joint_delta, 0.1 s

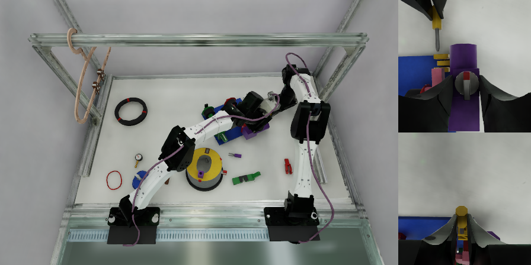R joints -5 143 129 -75 -1 61, 471 -313 44, 1 3 -100, -91 -41 -2, 14. L joints -52 147 134 -28 10 9, 381 -229 88, 30 -70 -65, -92 -40 0, 34. Camera -167 16 969, 51 3 -86, -1 -100 -4

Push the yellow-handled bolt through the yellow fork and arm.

R507504481503502502486 L502506500498498497485
